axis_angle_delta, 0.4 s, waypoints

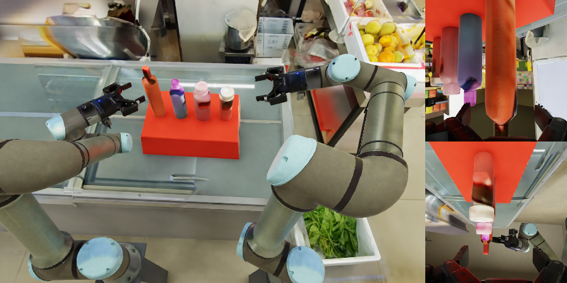R 563 -166 376, 2 94 -33, -100 0 -7, 88. L 572 279 336, 71 -69 -13, 70 71 5, 86. Camera -90 -43 1056, 53 3 -85, 5 -100 0

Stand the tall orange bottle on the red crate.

right position: 0.0 0.0 0.0
left position: -6.4 0.0 6.9; rotation: 0.15 -0.28 -0.95 0.1; gripper: 8.6
